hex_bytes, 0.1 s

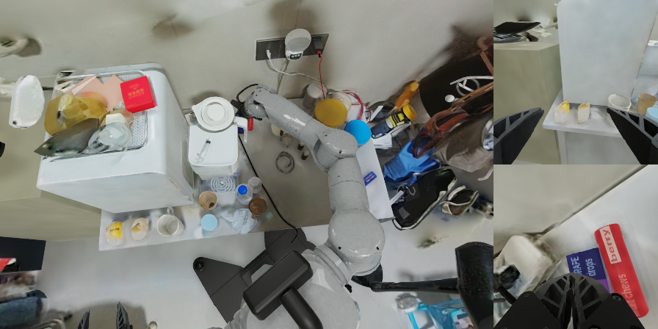R -32 978 605, -33 88 34, 84 44 -31, 0. L -386 775 -133, -25 25 93, 97 1 25, 79. Camera 1033, 0 94 35, 100 0 0

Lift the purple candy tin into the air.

83E7F783C7DB845781FFF800800800800800800000
